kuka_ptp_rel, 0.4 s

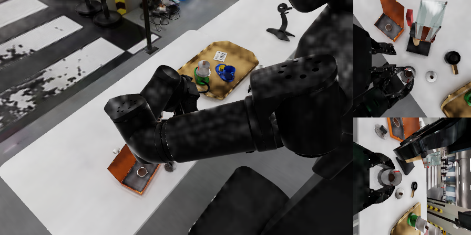R joints 15 -6 45 -88 -11 -2 -45, 322 -2 55, 86 -2 -50, -2 -100 0, 56. L joints -67 32 -93 -95 127 57 60, 324 84 111, 1 0 -100, -61 -79 0, 35. Camera 5 535 918, 38 -48 -79, -78 -62 0

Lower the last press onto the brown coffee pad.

R: GRIP(15.4)
L: PTP_REL {A1 7.19, A2 13.48, A3 2.60, A4 -3.91, A5 0.03, A6 -13.13, A7 -1.13}
L: GRIP(24.6)
